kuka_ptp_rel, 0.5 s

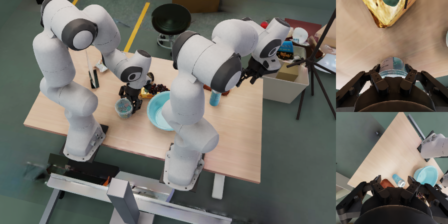R joints -32 -8 2 -137 3 111 61, 349 -434 219, -24 20 -95, -63 71 31, 85. L joints -14 3 -22 -164 -3 141 -49, 183 106 29, -38 22 -90, -48 -88 0, 76. Camera -536 -319 1303, 50 14 -85, 28 -96 0

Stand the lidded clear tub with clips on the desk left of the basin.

R: GRIP(85.0)
L: PTP_REL {A1 0.02, A2 -0.15, A3 0.07, A4 0.18, A5 -0.26, A6 -0.49, A7 -0.17}
L: GRIP(85.0)
